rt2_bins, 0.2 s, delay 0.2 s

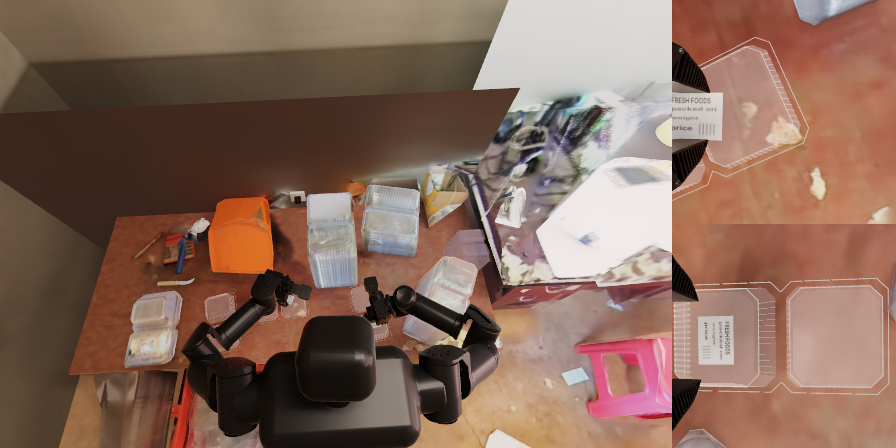R 279 -156 113, 1 0 -100, 17 -98 0, 60. L 395 206 97, 0 0 -100, -94 35 0, 36. Camera -36 -8 1497, 49 -1 -87, -5 -100 -2

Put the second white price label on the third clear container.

0 128 128 128 128 128 128 91 128 140 128 127 128 131 174
